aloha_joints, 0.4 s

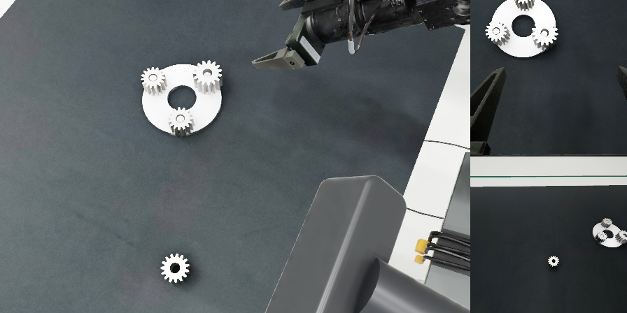R joints 5 63 -46 -1 -4 -1, 360 11 181, 72 1 -69, 3 -100 1, 95. Camera 253 363 659, 15 -33 -93, -90 -43 0
[0.079, 1.097, -0.806, -0.018, -0.064, -0.012, 1.00]

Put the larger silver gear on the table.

[0.114, 1.457, -1.046, -0.024, -0.075, -0.011, 1.00]
